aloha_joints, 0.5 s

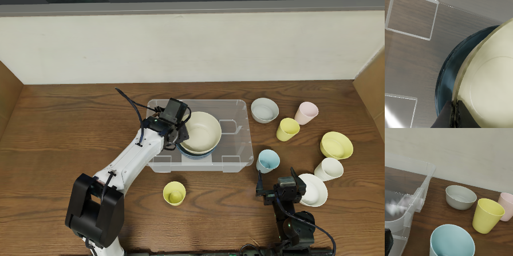R joints 0 0 1 -5 0 -14, 245 -255 182, 100 -1 -8, 1 -97 23, 93. L joints -27 107 85 -42 -4 -40, 410 61 130, 42 -12 -90, 20 -95 22, 4. Camera 21 20 883, 49 -2 -87, -3 -100 1
[-0.472, 1.866, 1.485, -0.734, -0.064, -0.692, 0.04, -0.001, 0.000, 0.012, -0.079, -0.005, -0.247, 1.00]

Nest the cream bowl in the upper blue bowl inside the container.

[-0.473, 1.893, 1.464, -0.732, -0.092, -0.696, 0.00, -0.001, 0.000, 0.012, -0.079, -0.005, -0.247, 1.00]
